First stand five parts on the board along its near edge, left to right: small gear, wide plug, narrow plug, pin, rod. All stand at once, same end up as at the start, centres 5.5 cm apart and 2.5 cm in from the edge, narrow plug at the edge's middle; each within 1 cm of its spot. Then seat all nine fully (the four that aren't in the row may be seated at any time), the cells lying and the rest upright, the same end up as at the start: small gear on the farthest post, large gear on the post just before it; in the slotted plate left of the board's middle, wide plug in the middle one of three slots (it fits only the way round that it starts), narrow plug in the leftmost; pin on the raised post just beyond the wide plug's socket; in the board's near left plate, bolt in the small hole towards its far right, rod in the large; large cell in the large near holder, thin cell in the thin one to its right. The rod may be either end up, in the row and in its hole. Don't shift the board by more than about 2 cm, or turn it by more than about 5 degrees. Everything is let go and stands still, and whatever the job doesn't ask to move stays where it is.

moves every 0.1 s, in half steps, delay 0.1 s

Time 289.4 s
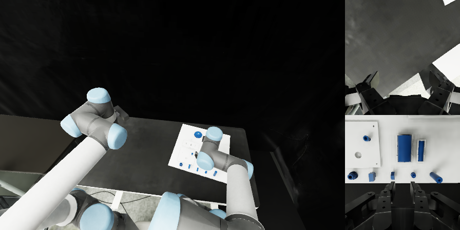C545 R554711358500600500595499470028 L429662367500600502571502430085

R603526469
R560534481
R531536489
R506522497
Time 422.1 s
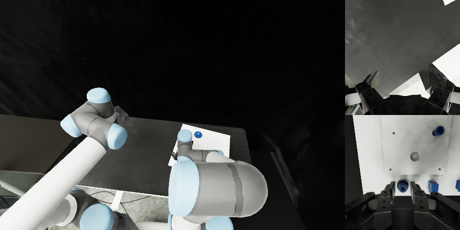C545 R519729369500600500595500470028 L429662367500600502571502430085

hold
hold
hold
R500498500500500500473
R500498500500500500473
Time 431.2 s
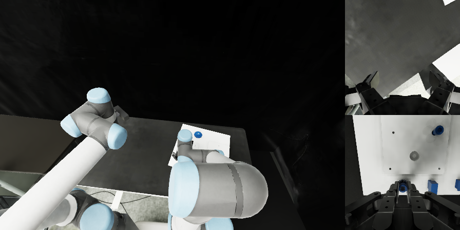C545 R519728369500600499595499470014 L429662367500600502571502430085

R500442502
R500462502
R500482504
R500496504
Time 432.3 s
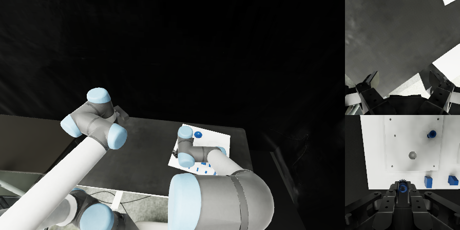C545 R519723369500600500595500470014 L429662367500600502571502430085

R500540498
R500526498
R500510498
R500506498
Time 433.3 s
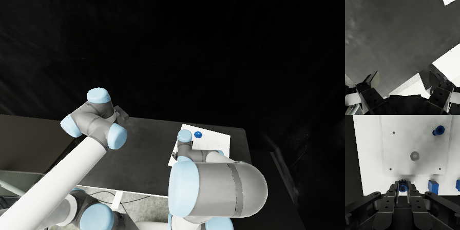C545 R519729369500600500595500470014 L429662367500600502571502430085

R500482498500500500514
R502464500500500500505
R527432494
R553412487
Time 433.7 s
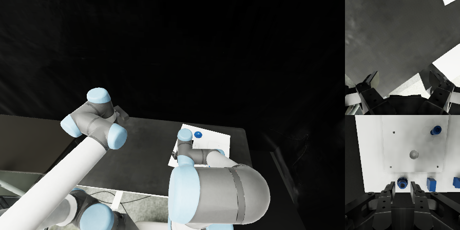C545 R519726368500600499595499470028 L429662367500600502571502430085

R593418474
R615438468
R634464462
R636476460
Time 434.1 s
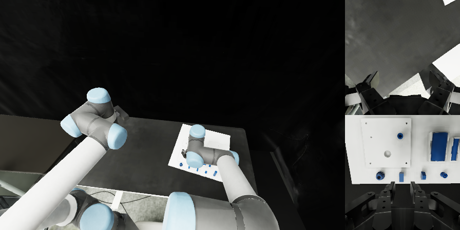C545 R535713364500600499595499470028 L429662367500600502571502430085

R638492458
R638498458
R620514463
R603526467
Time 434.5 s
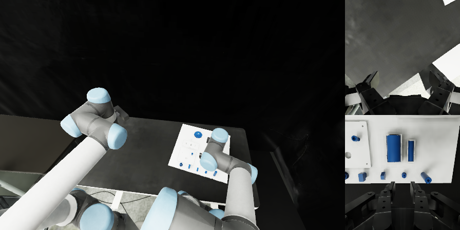C545 R560712356500600500595500470028 L429662367500600502571502430085

R560536479
R531536489
R504522496
R504510498
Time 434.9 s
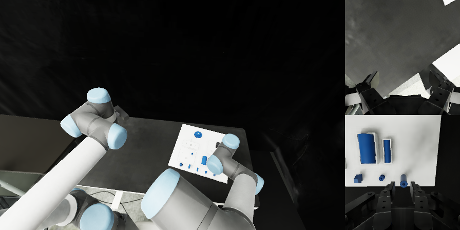C545 R571717353500600500595500470028 L429662367500600502571502430085

hold
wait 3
R488482503
R475466508
R428462524
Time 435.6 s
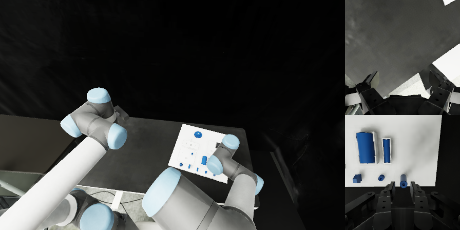C545 R571718353500600499595500470028 L429662367500600502571502430085

R390470536
R355484545
R351492547
R347510549
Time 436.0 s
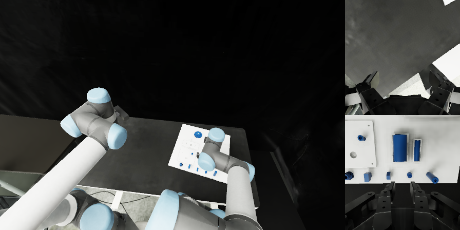C545 R550712359500600500595500470028 L429662367500600502571502430085

R347518549
R370542543
R390558534
R438562521
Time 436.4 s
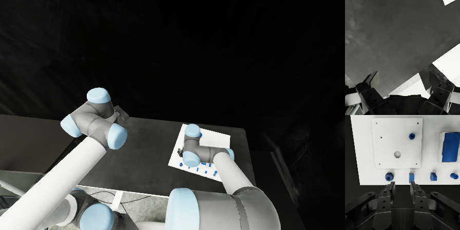C545 R525717367500600500595499470028 L429662367500600502571502430085

R467552511
R494528503
R496512500
hold
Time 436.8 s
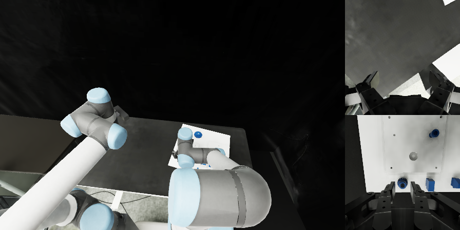C545 R519725369500600500595500470028 L429662367500600502571502430085

hold
R498510498
R498522498
R498526498
R498522498
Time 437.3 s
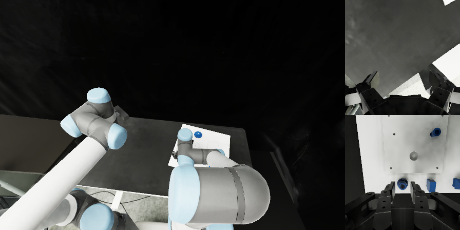C545 R519727369500600500595500470028 L429662367500600502571502430085

R498512498
R498508498
hold
hold
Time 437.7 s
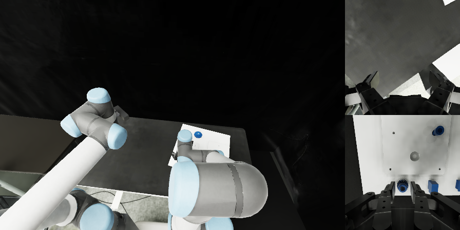C545 R519729369500600500595500470028 L429662367500600502571502430085

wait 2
R500500500500500500473
R500498500500500500473
R500498500500500500475
R500498500500500500487
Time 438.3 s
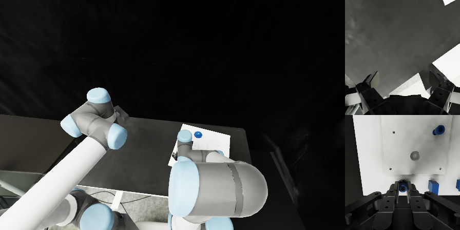C545 R519729369500600500595500470013 L429662367500600502571502430085

R500480500500500500487
R500460500500500500487
R500444502
R500442504
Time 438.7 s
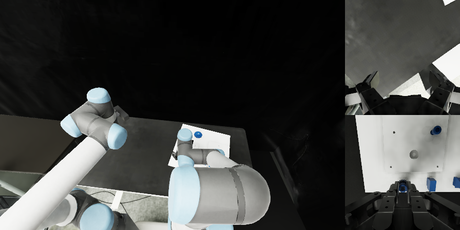C545 R518727368500600499595499470014 L429662367500600502571502430085

R502462504
R502480504
R500496504
R500496504
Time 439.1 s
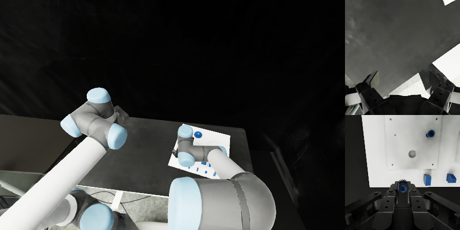C545 R519720369500600499595499470014 L429662367500600502571502430085

R500496502
R502496502
R502496504
R502498502
R500498502
hold
R500498502
R502498504
R502496504
R502514502
R502530502
R500546500
R500548500
R500538500
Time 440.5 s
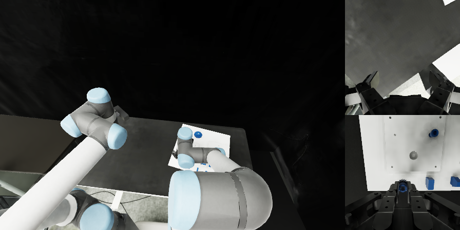C545 R518725369500600500595500470014 L429662367500600502571502430085

R502524500
R502510500
R502506498
hold
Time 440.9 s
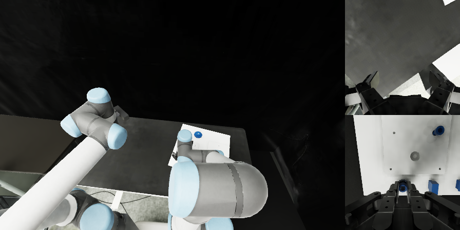C545 R518729369500600500595500470014 L429662367500600502571502430085

hold
hold
R500500500500500500514
R500500500500500500514
R500482500500500500514
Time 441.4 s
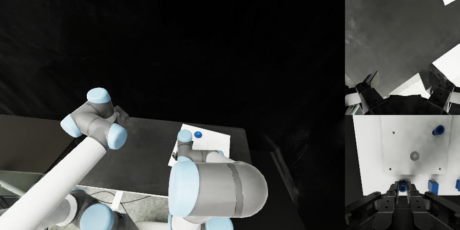C545 R519729369500600500595500470018 L429662367500600502571502430085

R502464500500500500505
R527432492
R551414487
R593418476
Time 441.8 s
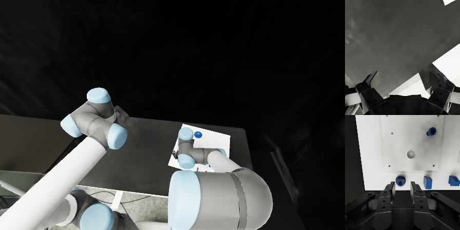C545 R521722368500600499595499470028 L429662367500600502571502430085

R615436470
R634462462
R636474460
R636492458
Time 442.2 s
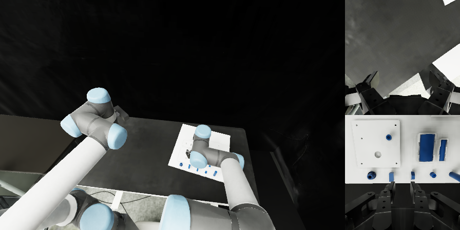C545 R542712362500600499595500470028 L429662367500600502571502430085

R638498458
R620514463
R601524467
R560534479
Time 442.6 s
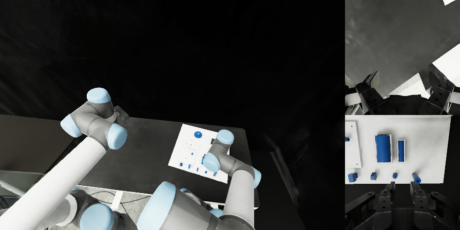C545 R563712355500600500595500470028 L429662367500600502571502430085

R531536489
R506524499
R502510498
hold
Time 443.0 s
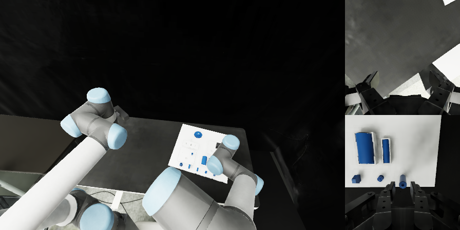C545 R571718353500600500595500470028 L429662367500600502571502430085

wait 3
R500518500
R500536500
R500542500
R500534500
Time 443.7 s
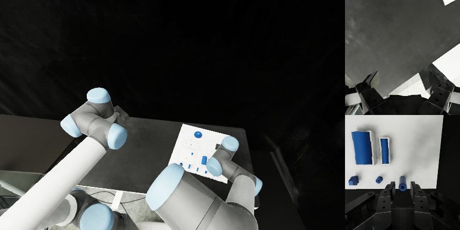C545 R571722353500600500595500470028 L429662367500600502571502430085

R500518500
R500510500
hold
hold
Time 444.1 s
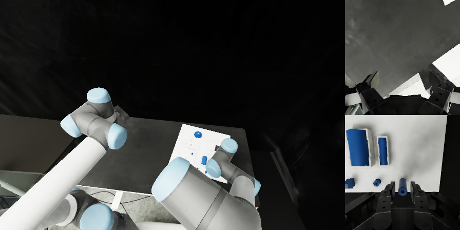C545 R571725353500600500595500470028 L429662367500600502571502430085

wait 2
R500498500500500500473
R500498500500500500473
R500498500500500500475
R500498500500500500487
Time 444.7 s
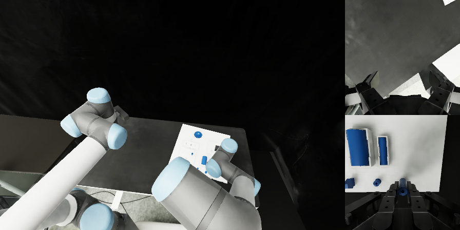C545 R571725353500600500595500470014 L429662367500600502571502430085

R500480500500500500486
R500460500500500500486
R502444502
R502442502
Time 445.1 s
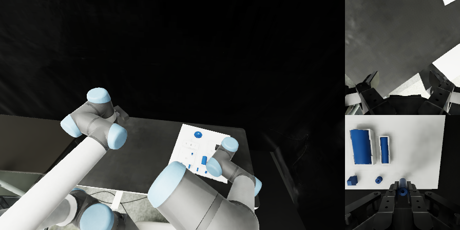C545 R571721352500600499595500470014 L429662367500600502571502430085

R502462502
R502482502
R502496502
R502496502
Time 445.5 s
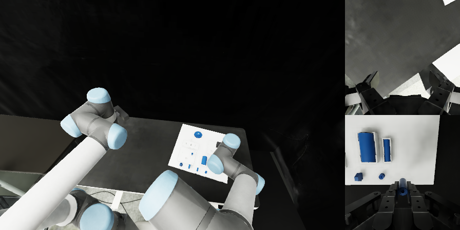C545 R571715353500600499595500470014 L429662367500600502571502430085

hold
R502498502
R502498502
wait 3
R485492511
R470488521
R432490546
R404496564
R378500579
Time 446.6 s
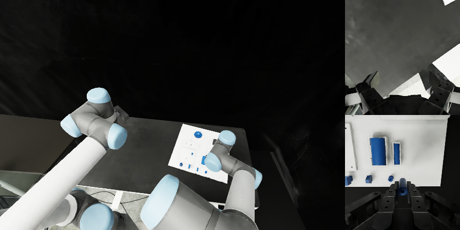C545 R564714358500600500595500470014 L429662367500600502571502430085

R374500581
R372504583
R372508581
R396526567
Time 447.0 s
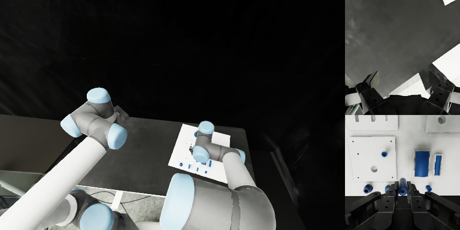C545 R541714372500600500595500470014 L429662367500600502571502430085

R419542551
R459546526
R481538510
R498520500
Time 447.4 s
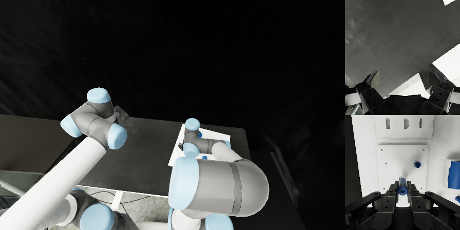C545 R528720381500600500595500470014 L429662367500600502571502430085

R498510498
R498504498
hold
hold
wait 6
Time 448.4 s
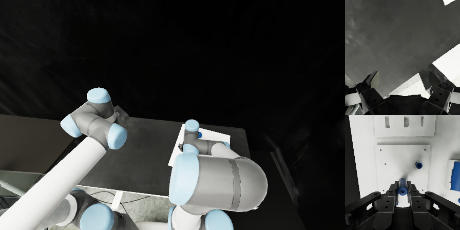C545 R528722381500600500595500470014 L429662367500600502571502430085

R498502498
R498506498
R500508500
R500506500
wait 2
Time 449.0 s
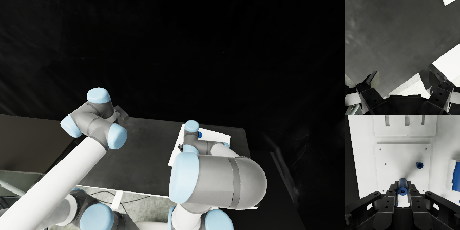C545 R528723381500600500595500470014 L429662367500600502571502430085

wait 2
R500506500
R500512500
R500510500
R500504500
hold
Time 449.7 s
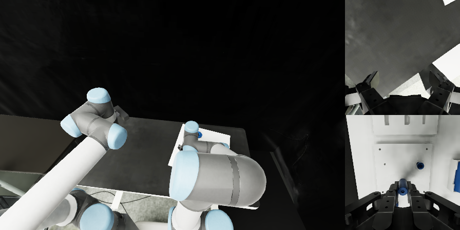C545 R528725380500600500595500470014 L429662367500600502571502430085

hold
R500500500500500500514
R500500500500500500511
R500482500500500500511
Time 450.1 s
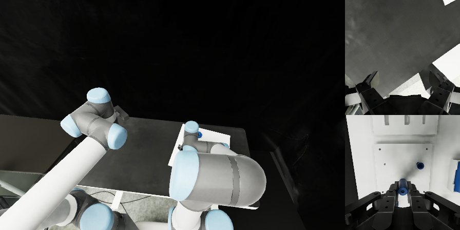C545 R528725380500600500595500470018 L429662367500600502571502430085

R500462500
R487456485
R473464469
R455494446
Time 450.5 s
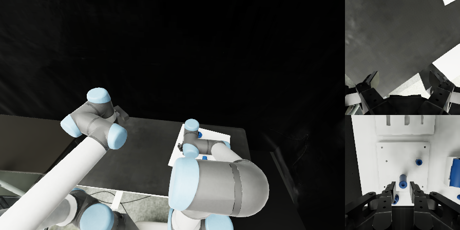C545 R527720379500600499595500470025 L429662367500600502571502430085

R446516435
R460536452
R480536478
R498524498
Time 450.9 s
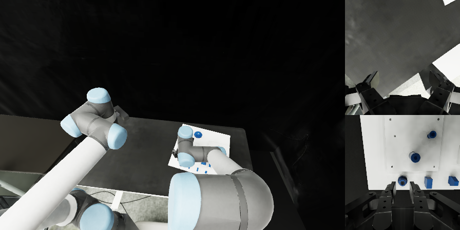C545 R519723369500600499595500470025 L429662367500600502571502430085

R500508498
R500498500
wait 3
R502510502
R502522502
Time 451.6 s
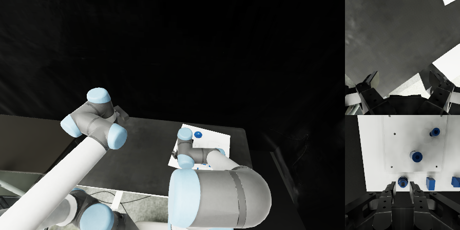C545 R518725369500600500595500470025 L429662367500600502571502430085

R500526500
R500522500
R500512500
R502506500
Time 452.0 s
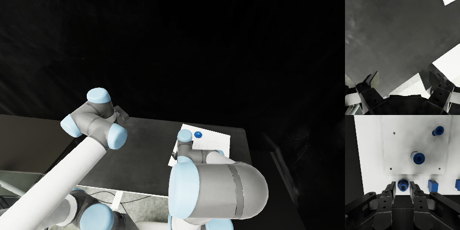C545 R518729369500600500595500470025 L429662367500600502571502430085

hold
hold
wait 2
R500500500500500500475
R500498500500500500475
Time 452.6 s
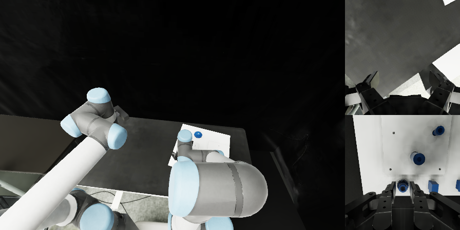C545 R519729369500600500595500470024 L429662367500600502571502430085

R500498500500500500477
R500498500500500500487
R500480500500500500487
R500462500500500500487
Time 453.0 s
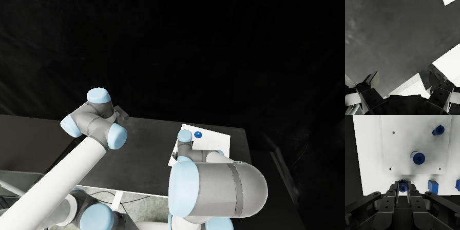C545 R519729369500600500595500470014 L429662367500600502571502430085

R500446502
R500444504
R500462504
R500480504
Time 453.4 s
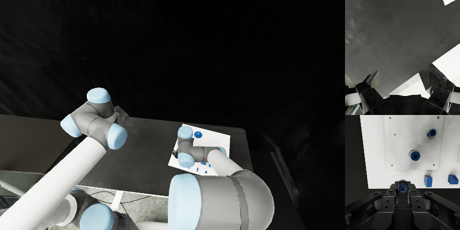C545 R519721369500600499595499470014 L429662367500600502571502430085

R500496504
R500496504
R500498504
R500498504
R500498504
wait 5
R507482511
R514466523
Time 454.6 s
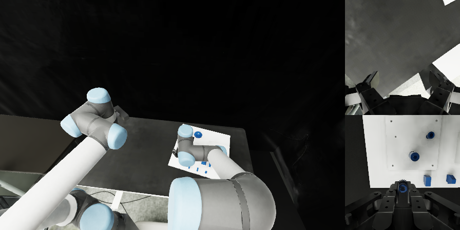C545 R519719369500600500595500470014 L429662367500600502571502430085

R538460566
R557468602
R577484631
R580494636
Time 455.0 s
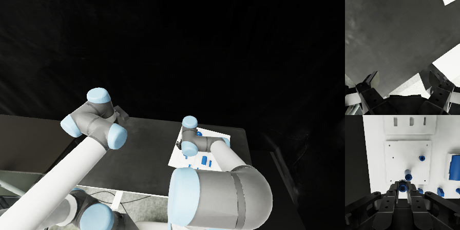C545 R526713382500600500595500470014 L429662367500600502571502430085

R582502638
R582502638
R582502638
R582504638
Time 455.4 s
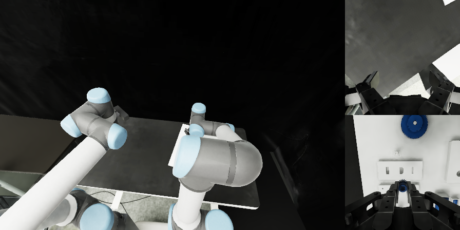C545 R540713408500600500595500470014 L429662367500600502571502430085

R580510638
R580518636
R566540610
R553558585
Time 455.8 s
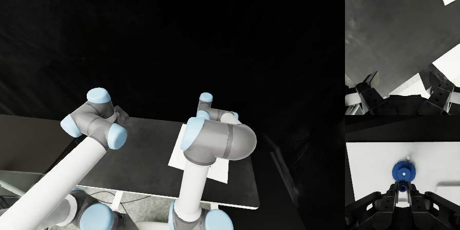C545 R554715433500600500595500470014 L429662367500600502571502430085

R528560541
R515548517
R502526498
R502514498
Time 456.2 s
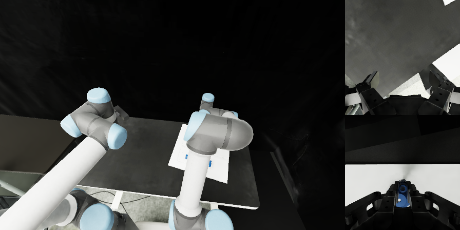C545 R559723441500600500595500470014 L429662367500600502571502430085

R502504496
R502504496
R500504496
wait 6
R500504500
R500506500
R500506500
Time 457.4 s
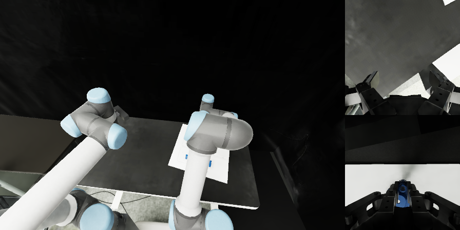C545 R559725440500600500595500470014 L429662367500600502571502430085

R500506500
R500504500
hold
hold
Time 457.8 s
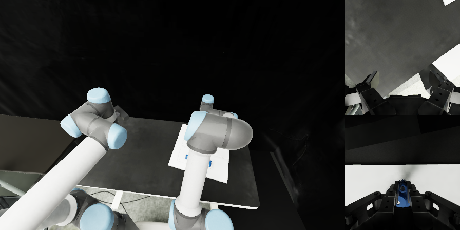C545 R560726440500600500595500470014 L429662367500600502571502430085

hold
R500502500
R500504500
R500506500
R500506500
R500506500
